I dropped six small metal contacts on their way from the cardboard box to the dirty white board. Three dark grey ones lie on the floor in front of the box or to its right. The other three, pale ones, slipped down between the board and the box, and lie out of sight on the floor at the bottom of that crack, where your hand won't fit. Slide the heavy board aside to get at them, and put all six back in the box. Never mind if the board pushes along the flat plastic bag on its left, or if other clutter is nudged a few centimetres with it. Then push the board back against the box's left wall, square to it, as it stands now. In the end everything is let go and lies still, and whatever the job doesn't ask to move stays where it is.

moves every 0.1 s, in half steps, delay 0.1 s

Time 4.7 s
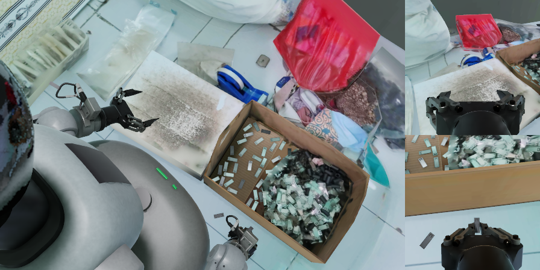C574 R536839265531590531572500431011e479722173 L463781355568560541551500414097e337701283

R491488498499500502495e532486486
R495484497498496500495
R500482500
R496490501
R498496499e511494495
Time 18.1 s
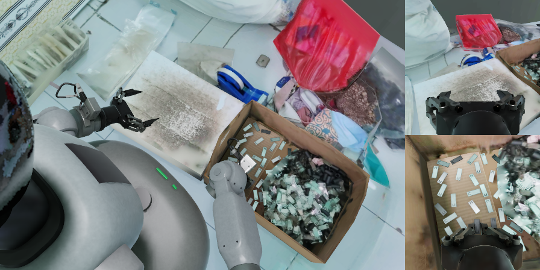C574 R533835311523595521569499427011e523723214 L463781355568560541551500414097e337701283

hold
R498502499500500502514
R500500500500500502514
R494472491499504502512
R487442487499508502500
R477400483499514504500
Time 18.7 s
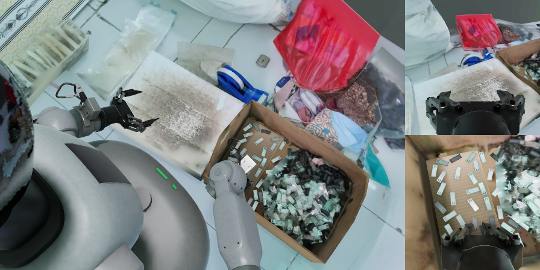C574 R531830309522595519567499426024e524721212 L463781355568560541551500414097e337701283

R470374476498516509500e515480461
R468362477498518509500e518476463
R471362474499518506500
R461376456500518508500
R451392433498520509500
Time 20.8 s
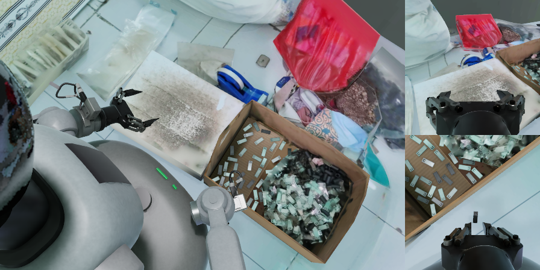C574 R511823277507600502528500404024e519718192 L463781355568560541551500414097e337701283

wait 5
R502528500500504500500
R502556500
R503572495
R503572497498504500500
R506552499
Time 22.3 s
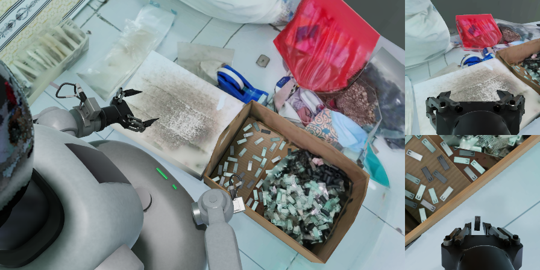C574 R511839278507600502525500403024e516722196 L463781355568560541551500414097e337701283

R499510494500500500486
R499510494500500500486
R496506493500500500484e490504494
R496504493498500500491
R497494495499500502494
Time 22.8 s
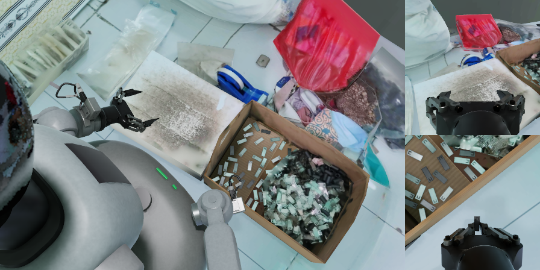C574 R511839278507600503525501403011e515722196 L463781355568560541551500414097e337701283

R500486498499500502494
R506482499500500500494
R510482498
R508488498
R508496498
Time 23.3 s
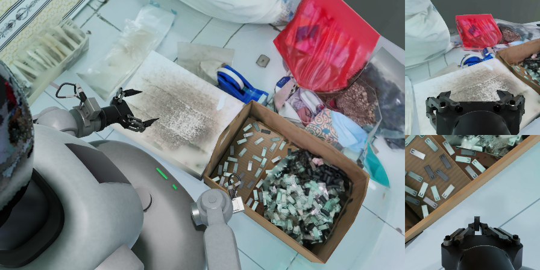C574 R510836278506600502526501404011e515722195 L463781355568560541551500414097e337701283

R507500496
R507500496
R508500498
R508500498
R506500499
R506498499
R506498499
R506500499
R504500499
R504498499
R504498499
R504500499
R504500499
R504500499
R504500499
R504500499
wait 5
R500468500
R500438500
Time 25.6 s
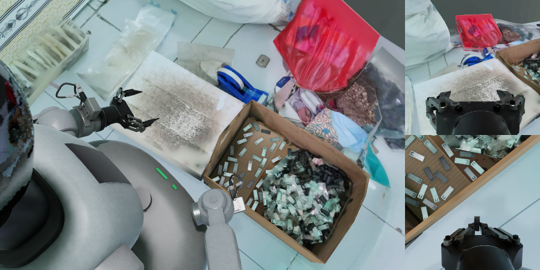C574 R511835277506600501526500403011e516721194 L463781355568560541551500414097e337701283

R501406504
R501388504
R504380509
R506380515
R518390533
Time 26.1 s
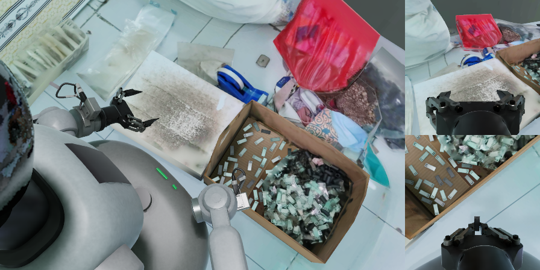C574 R511809277506600501525499403011e522716192 L463781355568560541551500414097e337701283

R531398550
R551432574
R557462593e554490582
R562504594e552490590
R564532588
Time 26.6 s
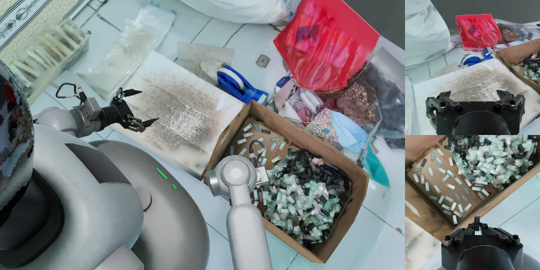C574 R522794292506600503525501403011e529714201 L463781355568560541551500414097e337701283

R547568567
R539584561
R530604538e500510560
R522610532e495512557
R521612518
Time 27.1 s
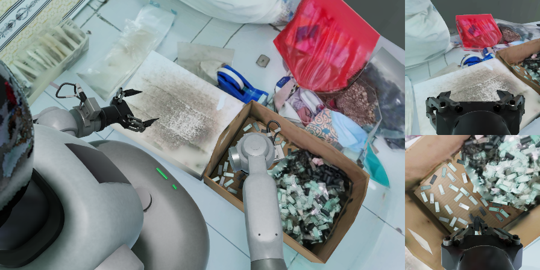C574 R536815309507600503525501403011e531716219 L463781355568560541551500414097e337701283

R514610517
R510588514
R505568511
R502542510
R498526507
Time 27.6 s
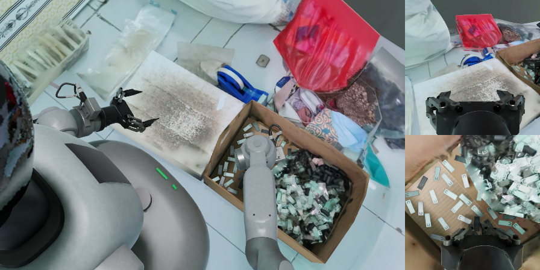C574 R540834311507600502525500403011e528720228 L463781355568560541551500414097e337701283

R496510507
R493504506
R495500503
R495500503
R495502503
R495502503
R495500503
R493500504
R493500504
R495500503
R495500503
R495500503
R495500503
R495500503500500500514
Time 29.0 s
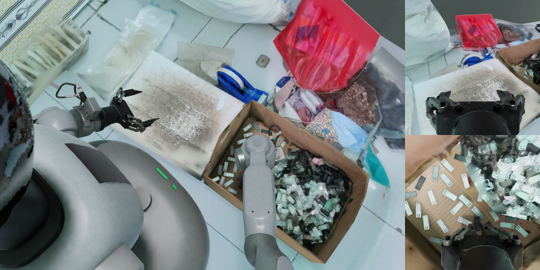C574 R540835312507600502525500403011e528720229 L463781355568560541551500414097e337701283

R497500503500500500514
R521478485500500500516
R544458467500500500509 Le488496528
R581430444500502498514 Le485494532
R598414429500502498511
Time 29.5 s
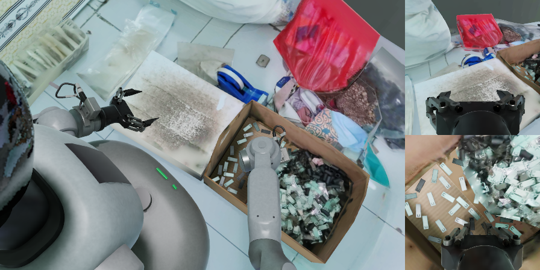C574 R545828307505600502526500403031e532716223 L462781355568561541552501414097e337701285

R609406425500502498517
R609406425500502498512
R608406425501502498517 L531506501486498501490
R608406425501502496511 L561512504470496503490e542564539
R602410426499502496515 L608510511456492506473e592612556
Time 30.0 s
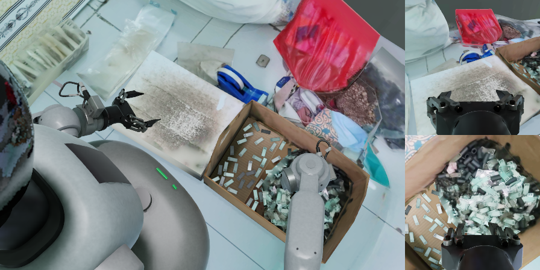C574 R567808292505600502526501403052e541704208 L466783354566565537553494415092e339705291

R595416432500502498510 L631518514449488510479
R574436447500502498510 L652516517454486515466
R558452457500502498506e523444474 L643536515457490529476e649552779
R533470474500500500505e521450485 L655544512465494543465e714534768
R525484474 L663546521472496554476e770514734
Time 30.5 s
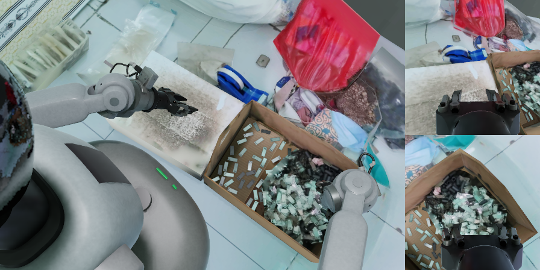C574 R584791280506600503526501403067e546692198 L495787356557581516563470428048e365723325

R508498484 L661542527484504561468e798478696
R502500493 L652534534494510563479e803438650
R503500497e513476501 L615524532503512549483e739420597
R501500496e515472501 L571522530506508534492
R504500489 L525528517503504522490
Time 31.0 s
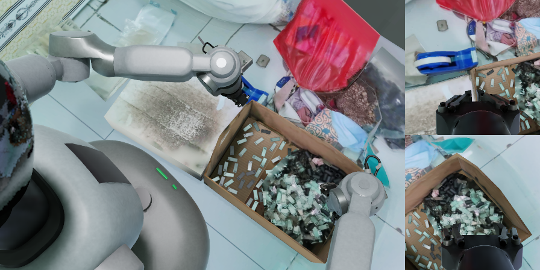C574 R586790279507600503526501403069e548687197 L529795359517598505568492427005e423716361

R500504490 L523512509501504512495e560458519
L508506506499502506500e528472516
L503502505
hold
hold
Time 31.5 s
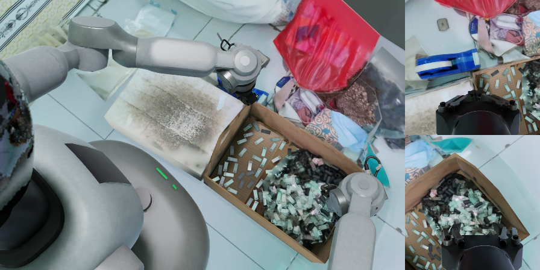C574 R586790278506600502526500403069e549686197 L532797360512599505567495426000e434710364

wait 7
L504522499
L506544501
L500556500
L497554503e518484508
L497542503e518474516
L497530513
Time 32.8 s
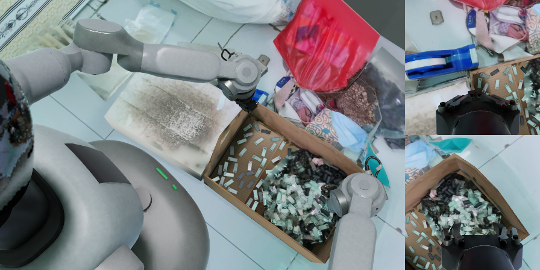C574 R586790278506600502526500403069e549685197 L533808359512599504567495426000e437709363

L497520513
L498516507
L495508505505500505500e523474511
L489504507509500512500e536466512
L491496514511502514500
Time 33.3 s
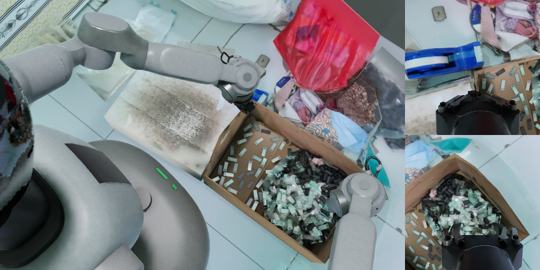C574 R586790278506600502526500403069e549685197 L532812360508599507568500426000e441706364

L489498515510500516500
L481502517512500518500
L478502522515500519500e543474490
L471504525513500521500e545470489
L466504539518500523500
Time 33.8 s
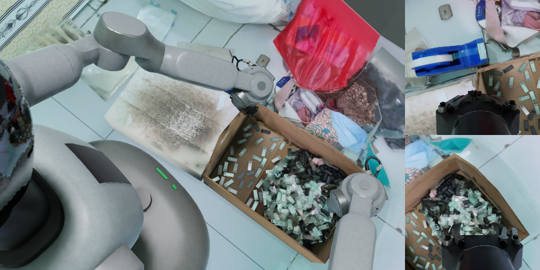C574 R586790278506600502526500403069e549685197 L530812360495599514566514426000e450701361

L457506545515498519500
L450508549512498516500
L447510554509498510500e493482524
L445512552508498508500e487476532
L449508553508500508500
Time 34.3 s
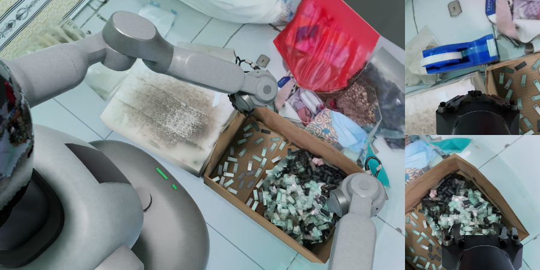C574 R586790278506600502526500403069e549685197 L525812364487597519565523427000e454698360

L455508544506500507500
L481502505503500505500
L499500469
L488500425502500501500e511498493
L478498392e497500503
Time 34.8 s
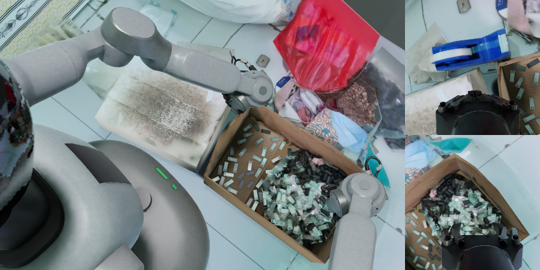C574 R586790278506600502526500403069e549685197 L520813361484596522565527429000e453698362

L455496381497504497500
L438500377495502495500
L436510394
L449514405
L465508449
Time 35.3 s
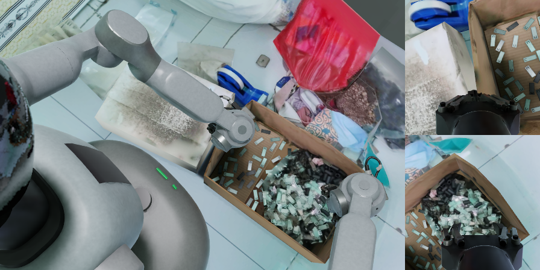C574 R586790278506600502526500403069e549685197 L507815335487597521566524429000e448701363

L472504478
L477500508
L475500514e495478522
L475498514e498474525
L476494522
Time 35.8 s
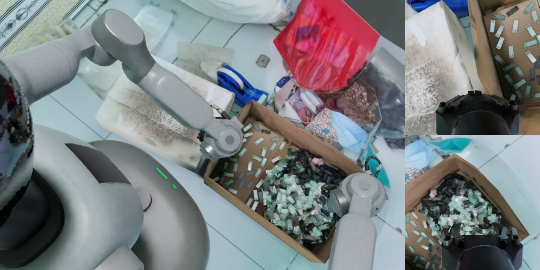C574 R586790278506600502526500403069e549685197 L502815332487597520565523428000e446701365

L463496527
L453496534
L444496542505500505500
L443496544505500505500e477474532
L445496544505500505500e479470534
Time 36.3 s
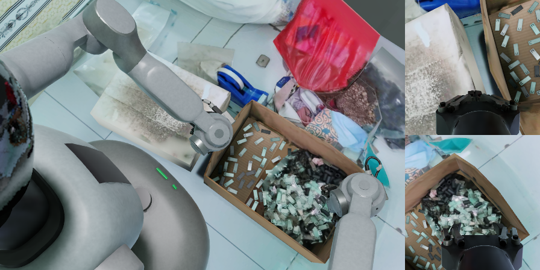C574 R586790278506600502526500403069e549685197 L496813336489598518565521427000e441697371

L447496544505500505500
L450498541505498505500
L452498540505498505500
L488494517502500501514e501482512
L522490497499500496510e518484500
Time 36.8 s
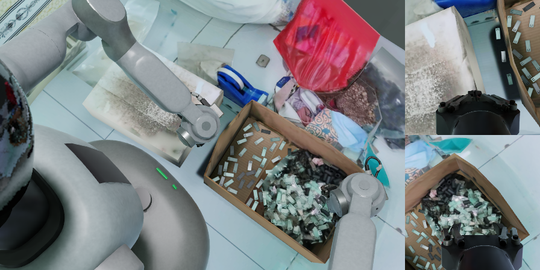C574 R586790278506600502526500403069e549685197 L489812340489598518565521427001e437693376

L544474485492500485526
L552458477486500477519
L540452486486500477526
L527456492487500479517
L514470497490500486514
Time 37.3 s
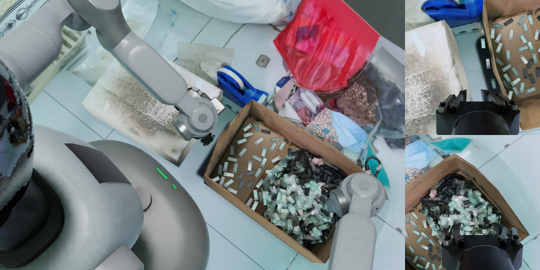C574 R586790278506600502526500403069e549685197 L498805336503599510567505426034e434689380

L510478498496500493506
L508488498
L505494503
L503496505
L503496505
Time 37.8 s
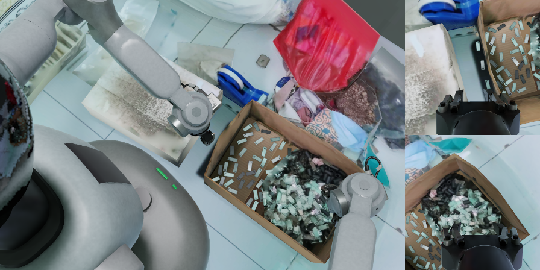C574 R586790278506600502526500403069e549685197 L499802335508599507567500426043e431687382

L503496505
L503496503
hold
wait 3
L499494506499512496500
L499488513499524494500
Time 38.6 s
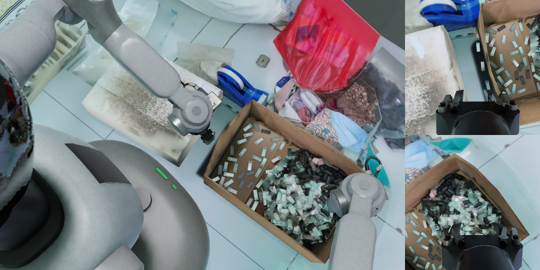C574 R586790278506600502526500403069e549685197 L500801336510599507565499424043e429685383

L490484509501540494500
L487484497502552491500
L481492474500556490500
L479500456500556490500e481492509
L483520455500552492500e496504499
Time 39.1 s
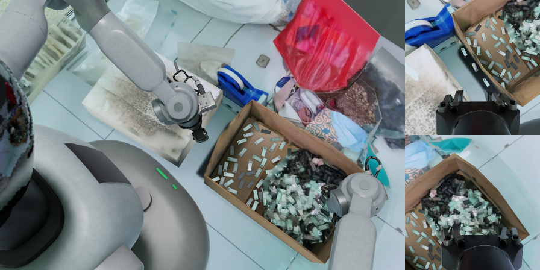C574 R586790278506600502526500403069e549685197 L499797334521598501525496403043e426680387

L491536461501546494500
L492542477501546496500
L497536486501548494500
L502538500502550491500
L504542501502554491500e542474496
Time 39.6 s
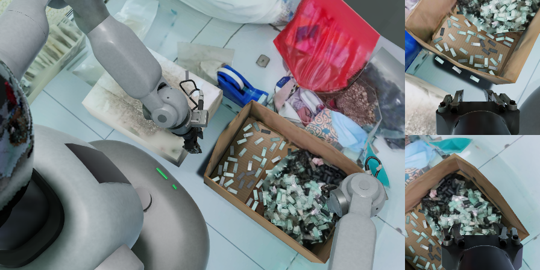C574 R586790278506600502526500403069e549685197 L499805328528596491480496402043e428679386

L503546503502550493500e550474492
L506544509502546493500
L502536508503534495500
L502528510503522497500
L503518503500514498500
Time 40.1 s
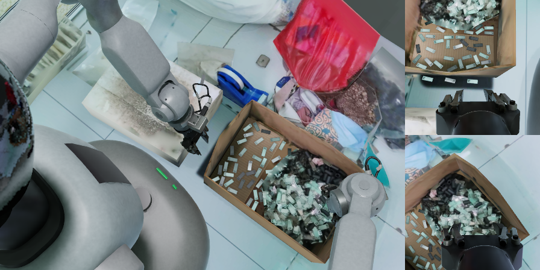C574 R586790278506600502526500403069e549685197 L501814328529594482447500415043e436675385

L500512502500508498500
L499508502
L498504499
L498504499
L498504499
L497504497
L497502497
L495502497
L495504497
L495504497
L495502497
L495502497
L497504497
L498504499
L496504499
L495502497
L495502497
L502526491
L509548487
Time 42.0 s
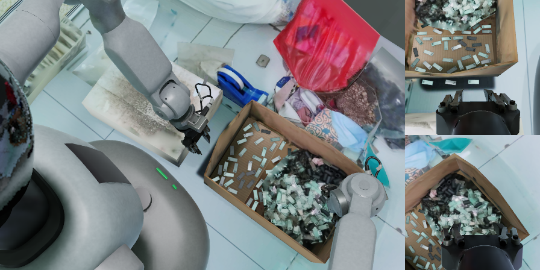C574 R586790278506600502526500403069e549685197 L502816329529594481444500417043e438677383

L518580479
L526598479
L523586484
L519564493e508558463
L516538500e497540478
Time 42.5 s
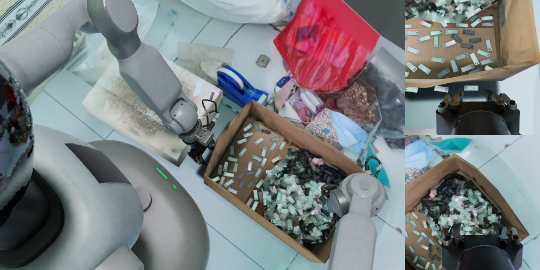C574 R586790278506600502526500403069e549685197 L506834324529594480444500417043e444689375

L508524498
L503514497
L501510496
L495510495
L492510494
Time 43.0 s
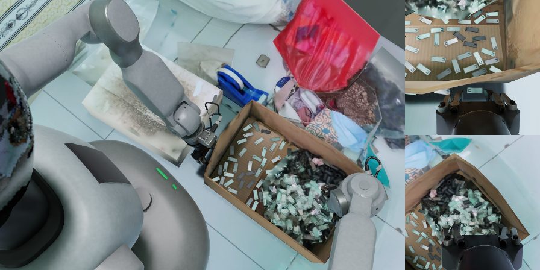C574 R586790278506600502526500403069e549685197 L508838324529594481444500417043e444694372

L488512495500502502488
L486512495500502502488
L485510497500500502481e484514500
L488510501500500502487e484514500
L490500502500498502490
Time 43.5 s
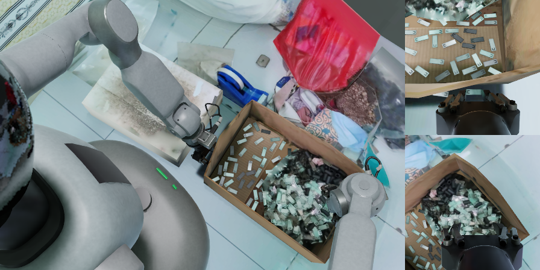C574 R586790278506600502526500403069e549685197 L508838323529593480443500418032e443695372

L493488504501500504491
L495484503500500502491
L500482500
L495492497
L497498497
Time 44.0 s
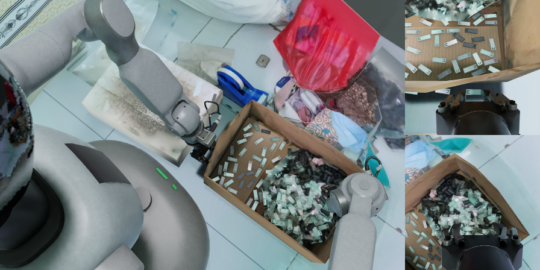C574 R586790278506600502526500403069e549685197 L507836324529594481444500417032e441694374

hold
hold
L492470502
L484440504500496502490
L478408503500494502490
L474392494499496502490
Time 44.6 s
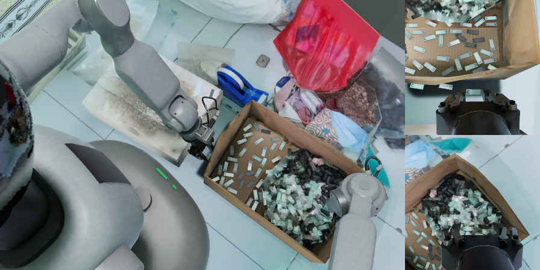C574 R586790278506600502526500403069e549685197 L504826326528595483446501416032e437687379

L471384492499496502490
L473384492499496502490
L485388487499496502490
L501394487500496502490e496430519
L550428478500496502490e549452497
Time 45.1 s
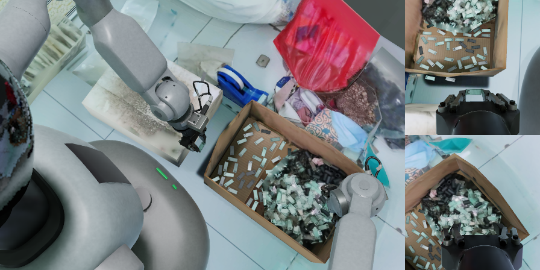C574 R586790278506600502526500403069e549685197 L499801327526595485451500413032e431674387

L587462475503496503490
L607496473503494503490
L615514481502492501490
L591556484502492501490e592522439
L568586490503492503490e585532434
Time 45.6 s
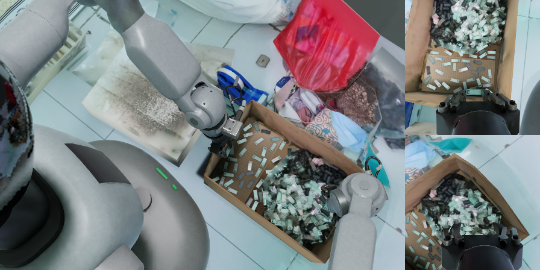C574 R586790278506600502526500403069e549685197 L524797319525596487456499410032e449673378

L537610501503494505490
L530618503503492503490
L522618505503492505490
L523612501503494503490
L522588507502494501490
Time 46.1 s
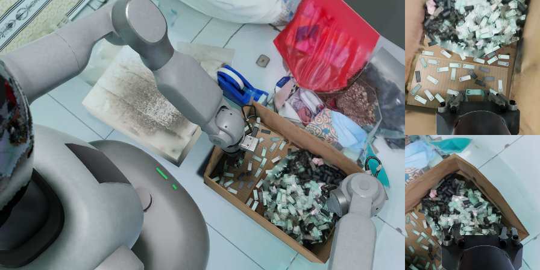C574 R586790278506600502526500403069e549685197 L531822317522597489460499409032e461685364

L514570507503494503490
L512544505
L507528502
L501514504
L500506500
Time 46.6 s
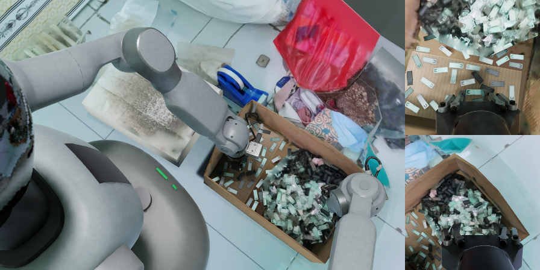C574 R586790278506600502526500403069e549685197 L534835318521597491463500407032e464695354

L499502496
L499502496
L499502496
L499502496
L497502497
L497502497
L497502497
L497502497
L497502497
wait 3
